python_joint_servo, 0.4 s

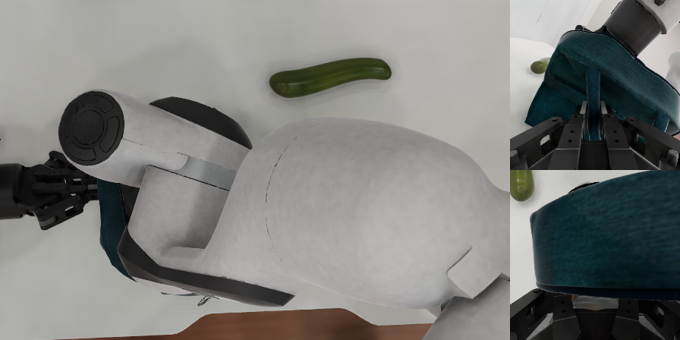R joints 13 12 30 -139 -31 143 114, 362 61 95, 12 -17 -98, -99 1 -12, 43. L joints 4 33 22 -141 -69 78 98, 336 172 108, 2 -100 -4, -83 -4 55, 12. Camera 142 -23 1010, 22 -1 -97, -5 -100 0
right.servo_j([0.222, 0.206, 0.529, -2.422, -0.533, 2.501, 1.997])
right.gripper.move(0.043)
left.servo_j([0.073, 0.574, 0.391, -2.464, -1.205, 1.369, 1.719])
left.gripper.move(0.012)

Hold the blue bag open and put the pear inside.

right.servo_j([0.204, 0.038, 0.602, -2.396, -0.309, 2.354, 1.843])
left.servo_j([0.077, 0.576, 0.393, -2.458, -1.201, 1.363, 1.719])
left.gripper.move(0.000)
